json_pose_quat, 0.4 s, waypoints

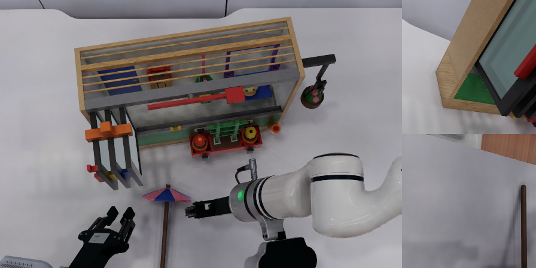R 261 2 86, 4 45 -89, -16 89 44, 34. L 254 146 84, 80 -37 -47, -13 -87 47, 28. Camera 156 4 868, 30 0 -96, -1 -100 0
{"right": {"position": [0.261, 0.002, 0.086], "rotation": [0.039, -0.073, 0.970, 0.227], "gripper": 0.034}, "left": {"position": [0.254, 0.146, 0.084], "rotation": [0.245, 0.857, 0.054, 0.450], "gripper": 0.028}}

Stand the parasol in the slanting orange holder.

{"right": {"position": [0.250, 0.050, 0.073], "rotation": [-0.020, -0.071, 0.966, 0.247], "gripper": 0.033}, "left": {"position": [0.267, 0.190, 0.110], "rotation": [0.230, 0.861, 0.056, 0.451], "gripper": 0.029}}
